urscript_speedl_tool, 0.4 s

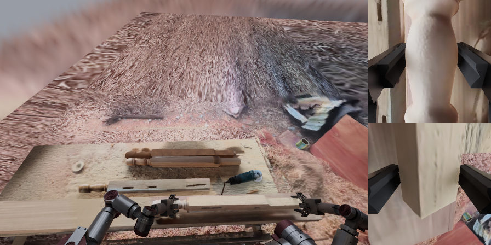R 748 1156 365, -8 92 39, -2 -39 92, 67. L -36 1136 345, 33 88 34, 3 35 -93, 55. Camera 1254, 1 72 69, 100 -1 0

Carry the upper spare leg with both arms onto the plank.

speedl(in_tool([-0.003, -0.002, 0.005, 0.00, 0.00, 0.00]), a=5) # right
rq_move(176) # right
speedl(in_tool([0.000, 0.000, 0.005, 0.00, 0.00, 0.00]), a=5) # left
rq_move(210) # left
